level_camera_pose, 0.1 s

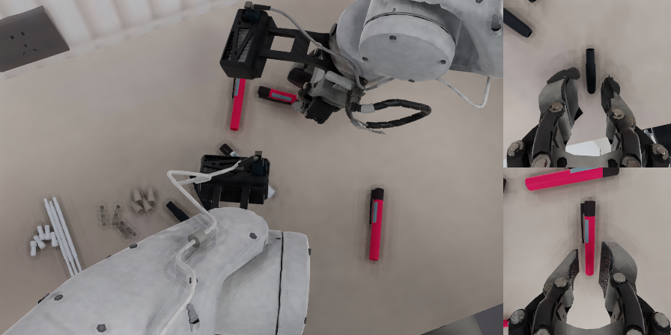R 59 725 322, -33 94 10, 28 0 96, 22. L -11 728 105, 1 99 14, 100 0 -6, 22. Camera 745, 0 95 31, 100 0 0
R515681331467594510528500596022 L497682276501599514600500494022

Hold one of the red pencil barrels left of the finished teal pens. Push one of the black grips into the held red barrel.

R515682331467594510528500596022 L497683276501599514600500494022
